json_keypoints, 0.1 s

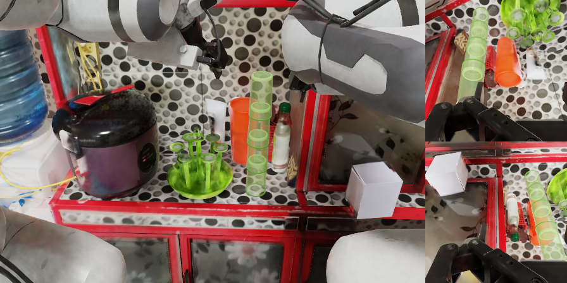R 354 -177 407, 49 0 -87, 2 100 2, 87. L 469 69 413, 47 -21 -86, 41 91 1, 87. Camera -308 -6 738, 84 6 -54, 5 -100 -2
{"right": {"points": [296.0, -178.0, 511.4, 353.3, -230.9, 405.6, 355.4, -123.8, 407.4]}, "left": {"points": [411.7, 93.7, 515.7, 490.6, 117.7, 413.3, 446.5, 19.8, 412.7]}}

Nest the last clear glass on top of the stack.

{"right": {"points": [296.0, -178.0, 511.4, 353.3, -231.0, 405.6, 355.4, -123.8, 407.4]}, "left": {"points": [409.3, 97.2, 514.0, 489.2, 118.5, 411.9, 443.5, 21.6, 412.0]}}
